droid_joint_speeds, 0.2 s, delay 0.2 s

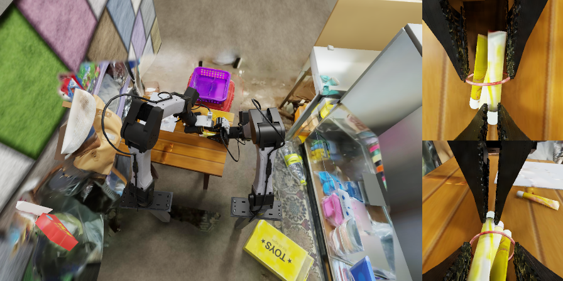R joints 10 125 50 20 -73 -53, 334 -10 14, 1 97 -25, 100 -1 -1, 41. L joints -20 113 74 -43 24 72, 332 34 26, -4 -42 -91, -100 8 0, 11. Camera -189 -34 949, 46 1 -89, 8 -100 2

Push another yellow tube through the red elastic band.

[0.00, 0.00, 0.00, 0.00, 0.00, 0.00, 0.64, -0.01, 0.02, -0.10, 0.11, 0.01, 0.01, 0.75]
